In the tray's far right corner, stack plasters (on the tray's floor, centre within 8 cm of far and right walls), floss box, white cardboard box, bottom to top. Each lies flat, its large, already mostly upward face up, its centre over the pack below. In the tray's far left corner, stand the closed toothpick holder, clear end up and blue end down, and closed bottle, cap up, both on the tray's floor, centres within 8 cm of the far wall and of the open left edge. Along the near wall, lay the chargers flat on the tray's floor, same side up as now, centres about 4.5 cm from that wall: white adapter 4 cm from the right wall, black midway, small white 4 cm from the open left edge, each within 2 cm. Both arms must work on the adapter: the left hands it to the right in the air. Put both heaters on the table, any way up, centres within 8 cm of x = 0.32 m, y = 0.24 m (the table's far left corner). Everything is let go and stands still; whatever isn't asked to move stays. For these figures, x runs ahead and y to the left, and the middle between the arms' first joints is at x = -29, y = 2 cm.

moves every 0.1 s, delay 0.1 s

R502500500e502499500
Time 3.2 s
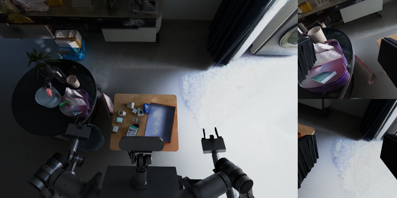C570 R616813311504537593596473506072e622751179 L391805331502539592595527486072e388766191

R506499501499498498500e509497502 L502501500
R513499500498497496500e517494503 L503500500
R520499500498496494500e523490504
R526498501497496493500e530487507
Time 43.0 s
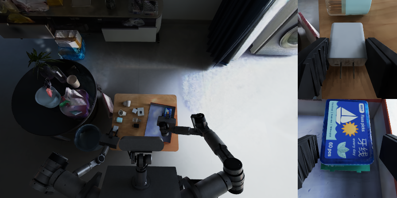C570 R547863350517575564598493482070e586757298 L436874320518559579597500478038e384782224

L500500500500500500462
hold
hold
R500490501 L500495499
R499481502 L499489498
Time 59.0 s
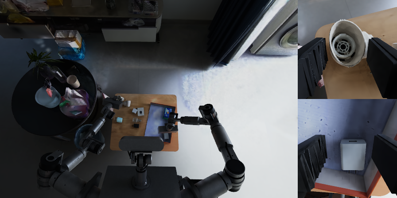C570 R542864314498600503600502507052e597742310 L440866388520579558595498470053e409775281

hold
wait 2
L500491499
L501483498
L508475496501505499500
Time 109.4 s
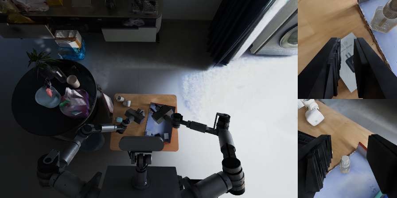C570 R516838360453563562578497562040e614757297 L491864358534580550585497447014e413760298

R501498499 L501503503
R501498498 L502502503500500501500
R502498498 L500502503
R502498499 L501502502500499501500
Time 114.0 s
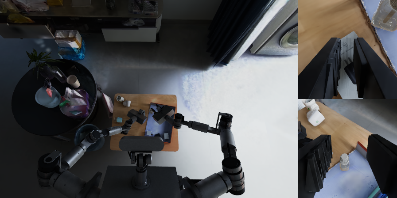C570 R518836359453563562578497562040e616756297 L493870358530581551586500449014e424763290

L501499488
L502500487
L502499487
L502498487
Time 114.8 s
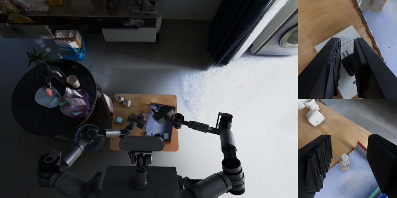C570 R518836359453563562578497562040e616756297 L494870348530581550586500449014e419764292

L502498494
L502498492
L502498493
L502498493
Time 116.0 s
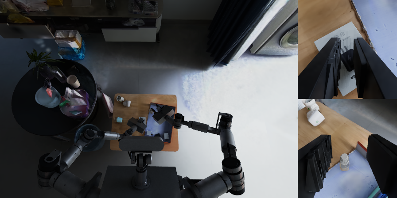C570 R518836359453563562578497562040e616756297 L494870340530581550586500449014e416765291

L502497496
L502497497
L502497497
L503497497
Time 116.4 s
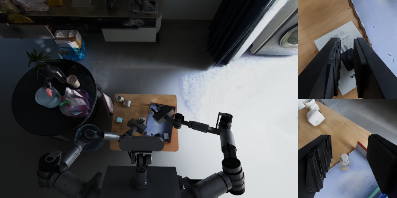C570 R518836359453563562578497562040e616756297 L494870338530581550586500449014e415765291

L503497497
L502497497
L502497497
L502497498
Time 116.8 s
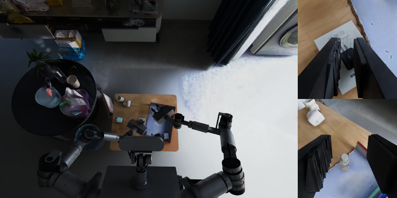C570 R518836359453563562578497562040e616756297 L494870337530581550586500449014e415765291

L502497499
L502497501
L502497501
L502497501
L500500500500500500500
hold
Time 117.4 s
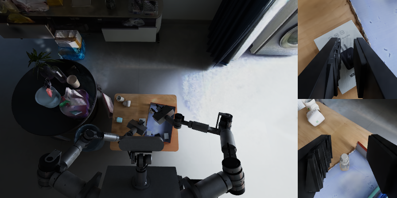C570 R518836359453563562578497562040e616756297 L494870336530581550586500449014e415765291

L501497501
L501496500
L501495501
L502495501
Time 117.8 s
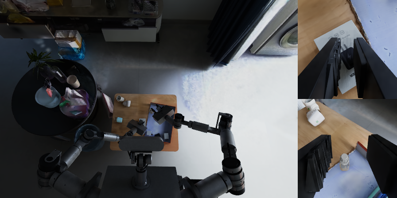C570 R518836359453563562578497562040e616756297 L494870336529582550586500449014e415765291

L502495502
L502496502
L502496502
L502496502
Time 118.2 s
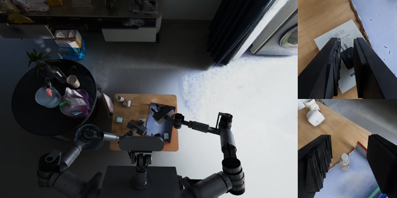C570 R518836359453563562578497562040e616756297 L493870336529582549586500449014e414765291

L502496502
L502498501
hold
hold
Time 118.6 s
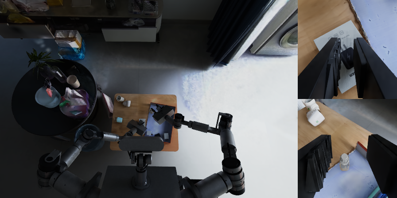C570 R518836359453563562578497562040e616756297 L494870335530582549586500449014e414765292

L500490500
L500481500
L500473501500500500540
L501467502500500500540
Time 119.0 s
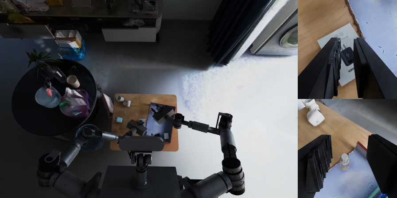C570 R518836359453563562578497562040e616756297 L493865334529582549586500449026e412764294

L501480502500500499520
L501494501500500499505
L500500501
hold
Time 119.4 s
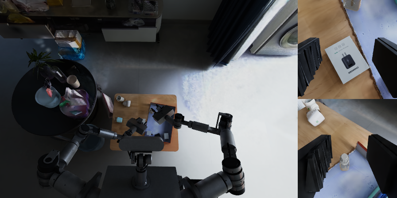C570 R518836359453563562578497562040e616756297 L494857336530581550586499449059e409761298

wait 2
L499499503500498500500e500500500
L495496511498491498500e499501499
L489492520496482494500e497502498
L482490528494473492500e495503497
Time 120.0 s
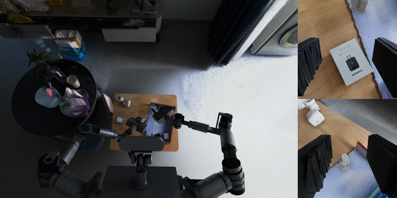C570 R518836359453563562578497562040e616756297 L492856339527582551591496458059e408761298

L473492531491466491500e495505496
L465494530489461489500e493506495
L457499525487458489500e491507494
L451505516485456489500e491507493
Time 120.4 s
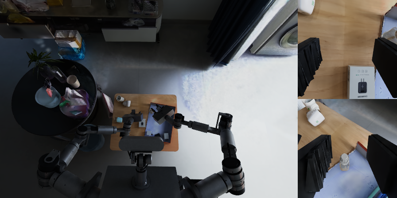C570 R518836359453563562578497562040e616756297 L479853352512586549597480511059e406763296

L449510505484454489500e491508492
L450514494482455490500e491508491
L455516484481458491500e491508491
L461517477482462492500e492508491
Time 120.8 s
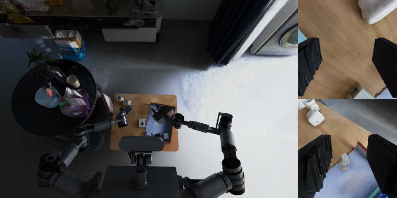C570 R518836359453563562578497562040e616756297 L458858353498596529564479574059e402766293

L469516474483467494500e493507492
L477513474485473495500e495506493
L486508479489480496500e496505494
L492505487493488498500e498503497
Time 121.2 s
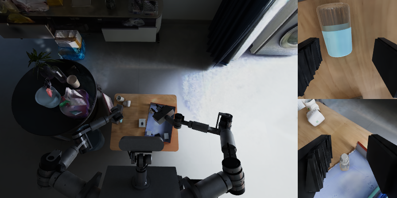C570 R518836359453563562578497562040e616756297 L445863343499600505523496597059e399769290

L498502495497496499500e500501499
hold
hold
hold
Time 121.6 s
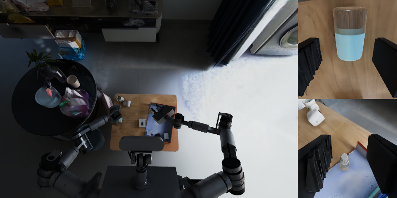C570 R518836359453563562578497562040e616756297 L444864341500600500516500599059e399769289

hold
L502504502
L504508504
L503511502
L501511501
L500512499
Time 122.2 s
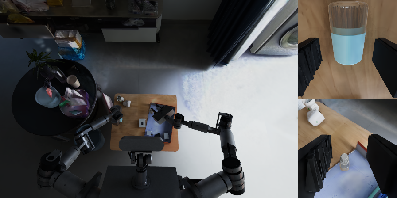C570 R518836359453563562578497562040e616756297 L445868341500600500516500599059e402769290

L500512500
L500511500
L500511500
L501507500499500500460
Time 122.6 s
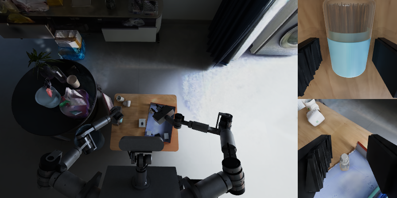C570 R518836359453563562578497562040e616756297 L445873341500600500516500599059e405769289

L500502499499500500460
L501499500500500500460
L500500500500500500460
L500500501500499500460
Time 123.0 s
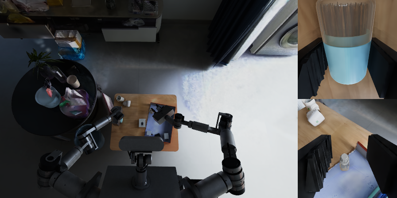C570 R518836359453563562578497562040e616756297 L445874341500600499516501599041e407768290

R500500498499500500518 L500493500
R499500497498499501518 L499488499
R499500498498499502505 L500487499501501500490
R501500499 L498491500
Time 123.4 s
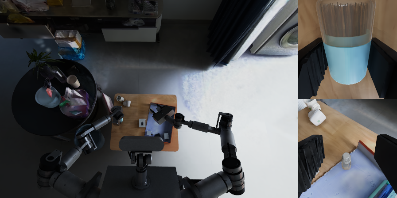C570 R518836358452563560578500562058e617755298 L446871341500600499516501599041e405769290

R500499497498500501500 L502491499504507501490
R499499495497499501500 L504489499508514502490
R498499492496499502500 L506490498509517503490
R497499489494499503500 L506491498509517503490
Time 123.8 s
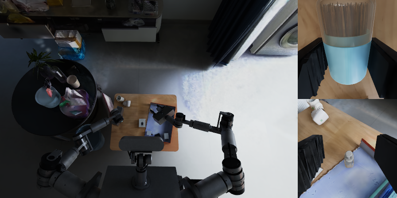C570 R518836356450565558578504563058e618754299 L447866341499600508530493595041e399771287

R497498487493498504500 L508490497509517502490
R497497488493498504500 L507491497509516503490
R497498488493498504500 L507491497509516503490
R497498488493498504500 L508491497509517502490
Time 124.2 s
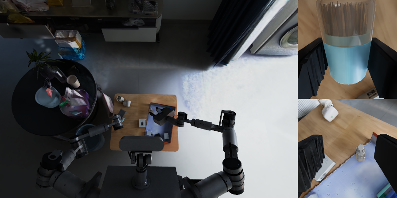C570 R516835350445567549575515564058e620750301 L450861341499598522553482583041e394772284

R498498488493498504500 L508491497509517503490
R497498488494498504500 L508491497509516503490
R497498488493498504500 L509491497509516502490
R497498487493498504500 L508491497509517503490
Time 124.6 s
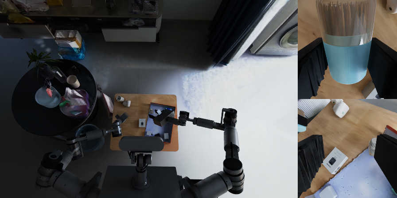C570 R514834345438568540572527564058e621746303 L454857340503594535572474564041e389773282

R497497489494498504500 L508491497509517503490
R497498488493498504500 L509491497509516502490
R497498489493499504500 L508491497509516502490
R497498489494498504500 L508492497508515503490
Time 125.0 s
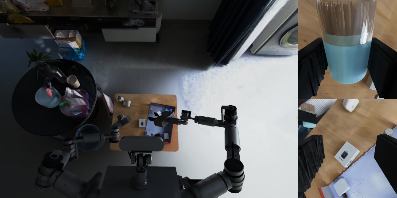C570 R513833339433567532568538562058e621741306 L458853339510588547586469540041e384773281

R499499493496498502500 L504496498505509502490
R499498495497499501500 L505495499505509501490
R497498493496499503500 L505494499506511502490
R497499492495499503500 L505495498506510502490
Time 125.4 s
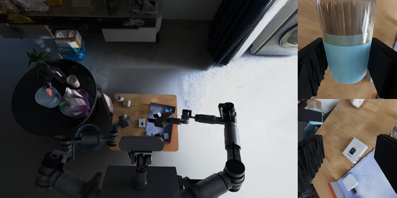C570 R512833336429566526565545561058e619736310 L460850338516584553592468522041e381773281

R498499493496499502500 L505495498505509502490
R498498494497499502500 L505495499504509501490
R499499495497499501500 L504496500504508501490
R499499495498499501500 L503496499504507501490
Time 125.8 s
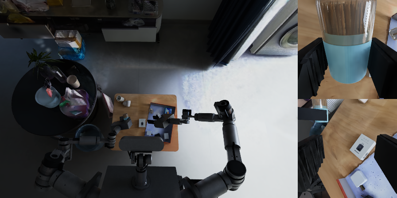C570 R511832332427565521562551559058e615731313 L463848337522580556595469507041e378772281

R498499497499499501500 L502497499503505501490
R499500497498499501500 L502498500503504501490
R499499497 L503498499503505501490
R499499498499499501500 L503498499503505501490
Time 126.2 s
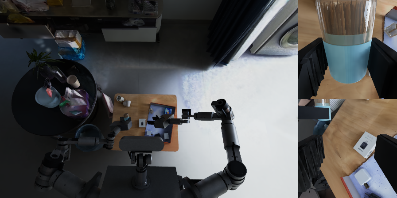C570 R510832331425564518561554558058e613729314 L464846337525577558595470498041e377771281

R500500498 L502498500502504501490
R500500498499500500500 L502497499502505501490
R499500497498500501500 L503497499503505500490
R499500497 L502498500503504500490
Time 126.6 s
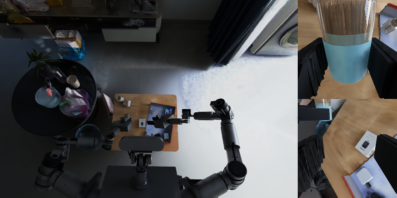C570 R510832330425563517560556557058e612728315 L465845336529575559595472490041e375771281

R499500497499499501500 L502498500502504501490
R499499497498499501500 L502498500502505501490
R499499497498499501500 L502497500503505501490
R499499496 L502497500503504501490
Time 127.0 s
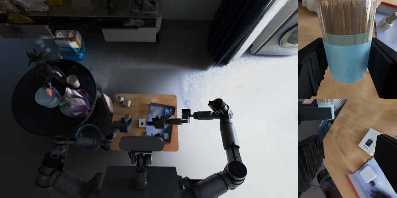C570 R509831329423563514558559556058e610727316 L466845336532574559595473482041e374770281

R499500496498500501500 L503498499503504501490
R499500498 L501499499501503500490
hold
hold
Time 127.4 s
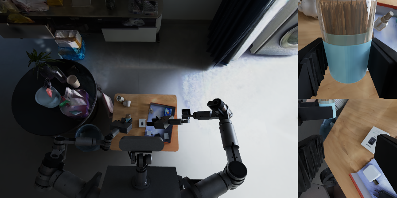C570 R509831327422562513558561555058e609726316 L467844336535572560594474477041e373770281

hold
hold
L522502495503507501490e513504502
L568504481510522504490e539509506
L601502467516534505490e558510508
